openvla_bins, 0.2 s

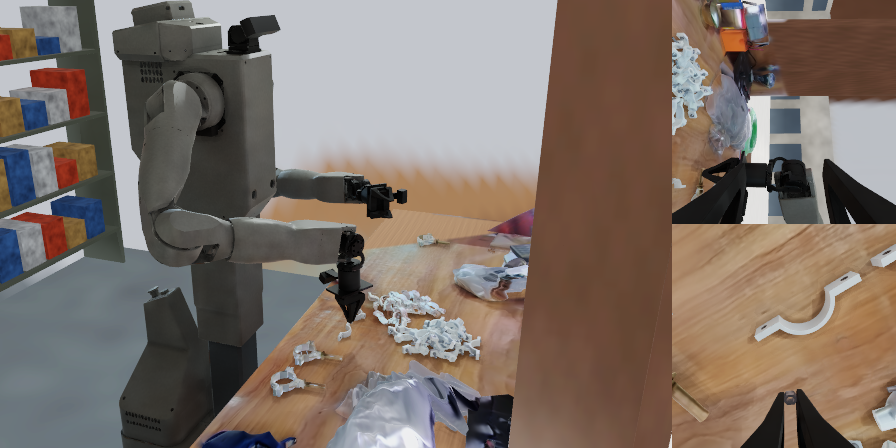R 37 243 1701, 3 94 34, 79 -24 57, 7. L 160 -47 1952, 39 31 -86, -1 -94 -34, 49. Camera 883, 0 -94 -34

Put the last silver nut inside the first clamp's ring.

109 134 116 128 141 134 0 128 128 128 128 128 128 143
